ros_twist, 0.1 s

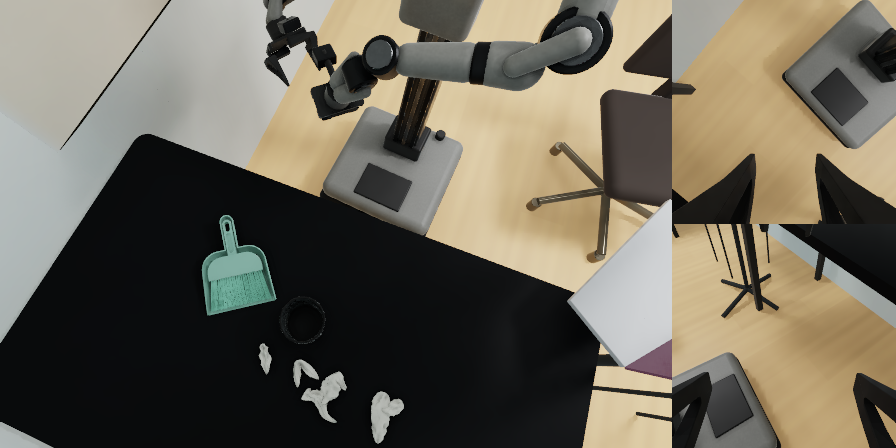R 240 -253 93, 45 75 -48, 86 -52 -1, 89. L 318 -128 122, -25 -28 -93, -73 68 -1, 37. Base. Camera 811 130 868, -30 -15 -94, -45 89 0

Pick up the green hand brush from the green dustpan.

right_twist: {linear: {x: 0.000, y: 0.000, z: 0.000}, angular: {x: 0.00, y: 0.00, z: 0.00}}
right_gripper: {position: 0.089}
left_twist: {linear: {x: 0.000, y: 0.000, z: 0.000}, angular: {x: 0.00, y: 0.00, z: 0.00}}
left_gripper: {position: 0.037}
cmd_vel: {linear: {x: 0.048, y: 0.002}, angular: {z: -0.01}}
